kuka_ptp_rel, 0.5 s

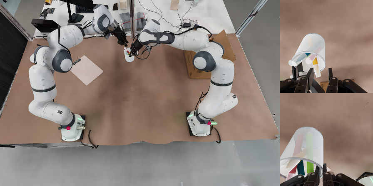R joints 19 33 25 -91 24 134 100, 515 31 242, -14 55 -83, -97 -25 0, 9. L joints -19 33 -15 -79 -22 118 -100, 598 61 293, -11 -49 -87, 98 -20 -1, 33. Camera -285 -8 1211, 41 -3 -91, -4 -100 1

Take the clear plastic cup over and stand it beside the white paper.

R: GRIP(0.0)
L: PTP_REL {A1 -1.15, A2 2.20, A3 -0.11, A4 -0.16, A5 -0.02, A6 2.56, A7 -0.46}
L: GRIP(32.9)
